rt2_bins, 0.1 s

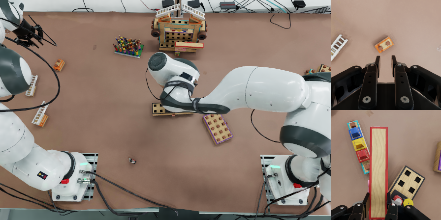R 362 15 127, 13 -23 -96, -80 -60 3, 31. L 583 708 210, 8 1 -100, 64 -77 5, 23. Camera -49 58 1044, 33 1 -95, 1 -100 -1

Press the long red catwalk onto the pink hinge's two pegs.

0 128 129 129 125 128 129 255 128 128 128 128 128 128 190
